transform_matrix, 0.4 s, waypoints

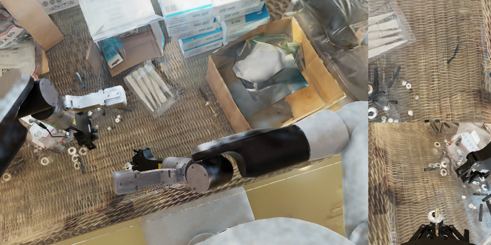R 299 141 102, 33 67 -67, 94 -18 28, 4. L 410 224 77, -14 -20 -97, -99 2 14, 10. Camera 183 36 932, 22 -6 -97, -26 -96 0
right matrix: -0.071 0.942 0.327 0.299 0.722 -0.178 0.669 0.141 0.688 0.284 -0.668 0.102; gripper: 0.004
left matrix: 0.006 -0.990 -0.139 0.410 -0.980 0.022 -0.200 0.224 0.201 0.138 -0.970 0.077; gripper: 0.010

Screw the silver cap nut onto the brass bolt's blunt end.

right matrix: -0.073 0.944 0.321 0.299 0.719 -0.173 0.673 0.141 0.691 0.280 -0.667 0.102; gripper: 0.000
left matrix: 0.565 -0.812 -0.147 0.357 -0.758 -0.441 -0.481 0.218 0.326 0.383 -0.864 0.117; gripper: 0.000
